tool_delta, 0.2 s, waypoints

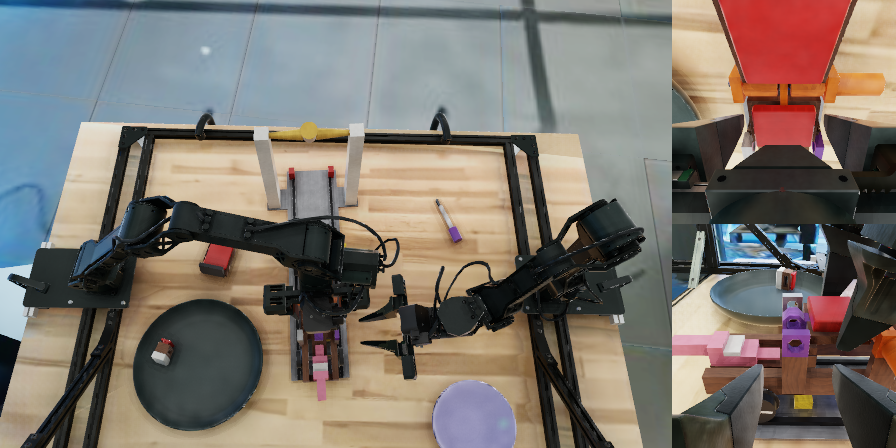R 75 932 192, -96 25 -6, -7 0 100, 37. L -15 935 226, 2 97 -26, 100 0 7, 71. Camera 1037, 2 92 40, 100 -2 0

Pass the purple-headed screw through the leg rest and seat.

R499503497498499502501 L500500496500499500501
